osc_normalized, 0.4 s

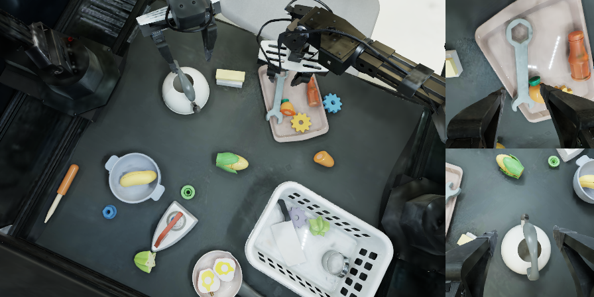R -84 -167 200, 50 42 -76, 72 -69 9, 61. L -181 23 81, 0 1 -100, -21 98 1, 39. Camera 151 0 756, -17 -7 -98, -40 92 1

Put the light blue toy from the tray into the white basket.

[0.000, 0.000, 0.000, 0.000, 0.000, 0.000, -1.00, 0.011, 0.044, -0.274, -0.048, -0.014, 0.024, -0.32]
